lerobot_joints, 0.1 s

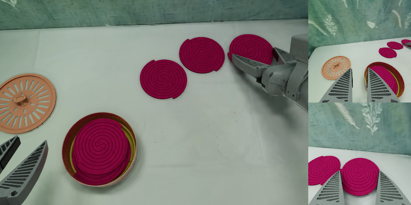R joints -71 -7 -1 -117 0 -61 13, 636 -195 24, 79 17 -59, 20 -98 0, 102. L joints 126 10 -37 -171 -36 62 -5, 355 279 145, 81 -10 -58, -13 -99 -1, 42. Camera 272 59 538, 40 1 -92, 2 -100 -1
{"right_j1.pos": -70.9, "right_j2.pos": -7.5, "right_j3.pos": -1.1, "right_j4.pos": -116.7, "right_j5.pos": 0.1, "right_j6.pos": -61.2, "right_j7.pos": 13.1, "right_grip.pos": 85, "left_j1.pos": 126.0, "left_j2.pos": 9.5, "left_j3.pos": -37.0, "left_j4.pos": -171.2, "left_j5.pos": -36.2, "left_j6.pos": 62.0, "left_j7.pos": -5.4, "left_grip.pos": 35}

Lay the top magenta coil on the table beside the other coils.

{"right_j1.pos": -71.2, "right_j2.pos": -7.5, "right_j3.pos": -1.5, "right_j4.pos": -116.0, "right_j5.pos": -0.3, "right_j6.pos": -59.8, "right_j7.pos": 12.7, "right_grip.pos": 83, "left_j1.pos": 126.0, "left_j2.pos": 9.5, "left_j3.pos": -37.0, "left_j4.pos": -171.2, "left_j5.pos": -36.2, "left_j6.pos": 62.0, "left_j7.pos": -5.4, "left_grip.pos": 37}
